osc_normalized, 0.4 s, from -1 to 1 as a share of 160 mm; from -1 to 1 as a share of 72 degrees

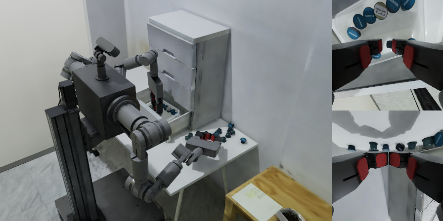R 599 -190 65, 81 48 -34, -51 86 0, 1. L 469 227 67, 7 1 -100, -31 -95 -3, 43. Camera -550 -1267 1316, 49 67 -56, 81 -59 0

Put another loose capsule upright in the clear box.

[0.000, 0.000, 0.000, 0.000, 0.000, 0.000, 1.00, -0.012, 0.020, 0.495, -0.003, -0.019, 0.031, -0.27]
